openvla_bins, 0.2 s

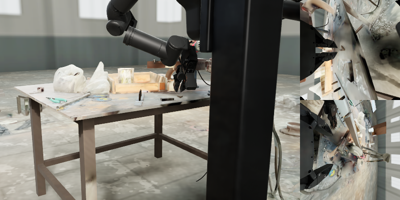R 401 -264 1519, -54 42 73, 76 -13 64, 108. L 146 -56 1496, -13 56 82, -98 3 -18, 19. Camera 277, 0 -98 -19

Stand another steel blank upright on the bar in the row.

128 128 128 128 128 128 255 129 128 128 128 128 128 44
